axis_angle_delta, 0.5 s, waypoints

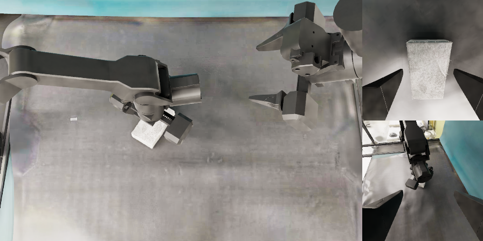R 64 -124 303, 14 76 -63, 98 -17 1, 86. L 61 77 33, -1 3 -100, -53 -85 -2, 86. Camera -174 -13 803, 30 3 -95, 2 -100 -3

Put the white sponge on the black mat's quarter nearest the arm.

right position: 0.0 0.0 0.0
left position: 0.1 0.0 -0.9; rotation: -0.19 -0.05 -0.98 0.3
